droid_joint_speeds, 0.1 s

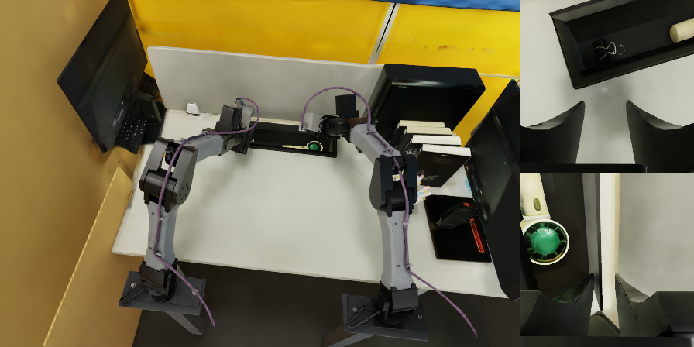R joints 14 141 118 -24 -14 -77, 616 -146 70, 58 39 -71, 78 -2 63, 24. L joints -16 120 81 -4 1 1, 513 161 58, 70 -22 -68, -30 -95 0, 48. Camera -189 46 957, 54 3 -84, 10 -99 3

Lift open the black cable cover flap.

[0.00, -0.01, -0.03, 0.08, 0.01, -0.02, 0.72, 0.00, 0.00, 0.00, 0.00, 0.00, 0.00, 0.45]
